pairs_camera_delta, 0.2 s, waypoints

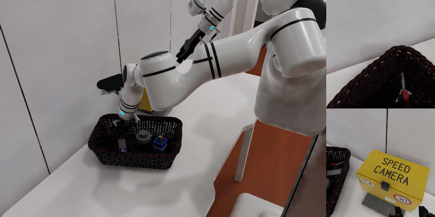R 67 -203 1144, -60 66 46, -2 -59 81, 35. L -151 89 1021, -26 55 79, 78 -36 51, 10. Camera 731, 0 -81 -58

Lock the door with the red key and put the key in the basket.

R: position x=+0 y=+0 z=+0 rotation rx=+0.0 ry=+0.1 rz=-0.1 grip=+1 | L: position x=-5 y=+17 z=+6 rotation rx=-0.9 ry=+0.0 rz=-0.1 grip=-10
